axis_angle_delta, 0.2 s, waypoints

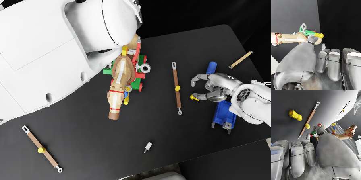R 443 -240 75, 8 62 -78, -96 25 9, 30, tips -41 -81 194, -38 -118 195, -18 -80 94, 2 -81 88, 23 -81 82. L 590 23 340, 53 36 -76, 58 -82 1, 31, tips -41 80 195, -39 118 195, -17 77 97, 3 78 91, 24 78 85. Camera 265 36 727, 33 -7 -94, -21 -98 0

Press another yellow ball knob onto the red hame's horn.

right position: -0.7 -2.0 -2.0; rotation: -0.92 -0.02 0.40 13.6; gripper: 3.3; thumb: 0.0 0.0 0.0; index: 0.0 0.1 0.0; little: 0.0 0.0 0.0
left position: 0.0 0.0 0.0; rotation: 0.42 -0.66 -0.63 0.1; gripper: 3.3; index: 0.0 -0.1 0.0; little: 0.0 0.0 0.0
